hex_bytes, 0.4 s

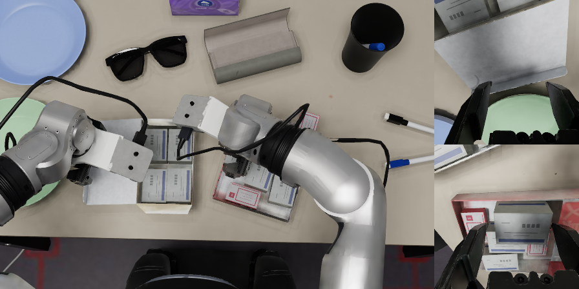R 37 851 200, -1 100 -1, 35 1 94, 67. L -187 822 180, 0 100 -1, -32 -1 -95, 57. Camera 905, 0 97 24, 100 0 0

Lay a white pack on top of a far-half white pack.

7FE7FB8038087FF7F48A37FF7FC7FE8008008004EA
